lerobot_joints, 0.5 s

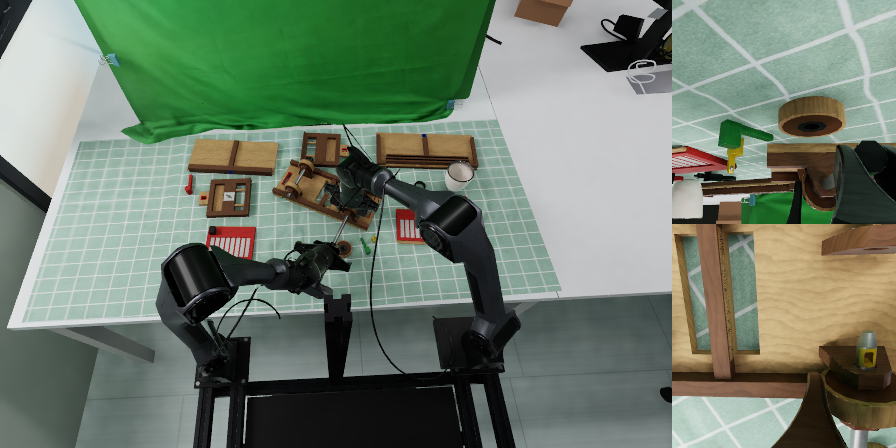R joints 40 125 -97 -5 62 68, 362 -23 54, 11 0 -99, -45 -89 -5, 47. L joints -60 97 -35 98 23 55, 248 35 50, 61 -30 -73, 45 89 1, 16. Camera -170 45 951, 48 -3 -88, -5 -100 1
{"right_j1.pos": 39.9, "right_j2.pos": 125.1, "right_j3.pos": -97.5, "right_j4.pos": -5.0, "right_j5.pos": 62.4, "right_j6.pos": 67.7, "right_grip.pos": 47, "left_j1.pos": -60.3, "left_j2.pos": 96.5, "left_j3.pos": -35.4, "left_j4.pos": 97.9, "left_j5.pos": 23.0, "left_j6.pos": 55.1, "left_grip.pos": 16}

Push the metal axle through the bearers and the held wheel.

{"right_j1.pos": 39.9, "right_j2.pos": 125.1, "right_j3.pos": -97.5, "right_j4.pos": -5.0, "right_j5.pos": 62.4, "right_j6.pos": 67.7, "right_grip.pos": 44, "left_j1.pos": -59.6, "left_j2.pos": 99.3, "left_j3.pos": -39.7, "left_j4.pos": 93.3, "left_j5.pos": 24.1, "left_j6.pos": 61.7, "left_grip.pos": 1}
